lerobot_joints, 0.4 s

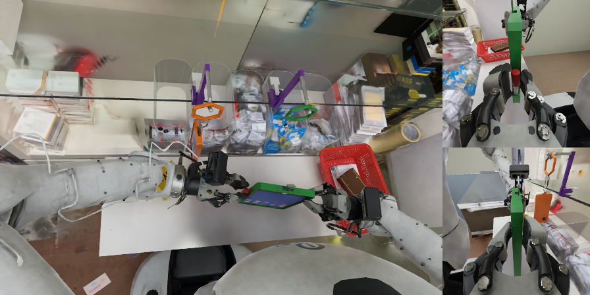R joints 63 25 -96 -112 -73 -45 -50, 236 -154 264, 20 97 16, 98 -20 -1, 17. L joints 11 -46 31 -97 49 -23 46, 262 -9 227, -16 -99 -1, -99 16 1, 13. Camera 139 197 855, 34 -23 -91, -7 -97 22
{"right_j1.pos": 62.8, "right_j2.pos": 25.1, "right_j3.pos": -96.4, "right_j4.pos": -111.5, "right_j5.pos": -72.7, "right_j6.pos": -44.5, "right_j7.pos": -49.5, "right_grip.pos": 14, "left_j1.pos": 11.4, "left_j2.pos": -46.2, "left_j3.pos": 31.0, "left_j4.pos": -97.5, "left_j5.pos": 49.1, "left_j6.pos": -22.7, "left_j7.pos": 46.4, "left_grip.pos": 11}

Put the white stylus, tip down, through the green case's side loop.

{"right_j1.pos": 62.8, "right_j2.pos": 25.1, "right_j3.pos": -96.4, "right_j4.pos": -111.5, "right_j5.pos": -72.7, "right_j6.pos": -44.5, "right_j7.pos": -49.5, "right_grip.pos": 2, "left_j1.pos": 12.5, "left_j2.pos": -47.3, "left_j3.pos": 31.3, "left_j4.pos": -95.6, "left_j5.pos": 50.0, "left_j6.pos": -22.5, "left_j7.pos": 47.5, "left_grip.pos": 6}
